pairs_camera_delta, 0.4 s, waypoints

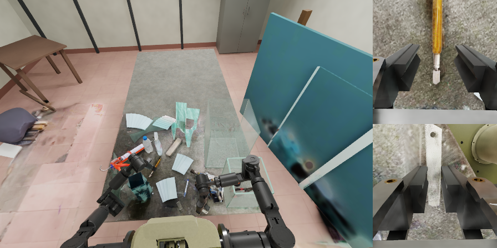R 101 586 1144, 2 65 76, -53 65 -54, 15. L -273 345 1293, 14 43 89, 91 30 -29, 42. Camera 1268, -2 -65 -76

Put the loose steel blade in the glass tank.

R: position x=+13 y=-54 z=-56 rotation rx=-0.1 ry=+1.8 rz=+1.7 grip=-15 | L: position x=+0 y=+0 z=+0 grip=+2
